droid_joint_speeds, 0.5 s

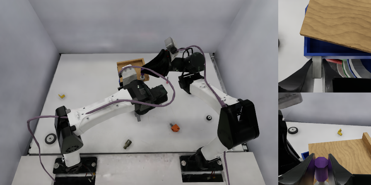R joints 18 93 65 58 -73 27, 317 -25 350, -6 99 14, 100 5 3, 16. L joints -65 107 108 -89 -62 -91, 268 50 251, 81 37 -46, 43 -90 3, 10. Camera -109 9 852, 53 -2 -85, -2 -100 1

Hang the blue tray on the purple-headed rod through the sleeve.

[0.00, 0.00, 0.00, 0.01, 0.00, 0.00, 1.00, 0.00, 0.01, 0.01, -0.01, 0.00, -0.01, 1.00]
